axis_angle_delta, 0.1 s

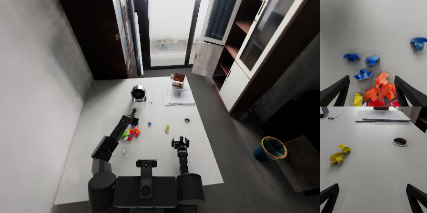R 437 -235 61, 93 0 -36, 1 -100 2, 99. L 597 170 94, 44 -18 -88, -40 -92 -1, 67. Camera -98 -53 1158, 63 -1 -77, -1 -100 1

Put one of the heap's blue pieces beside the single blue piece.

left position: 1.1 3.2 0.4; rotation: -0.06 0.36 0.93 2.1; gripper: 6.8
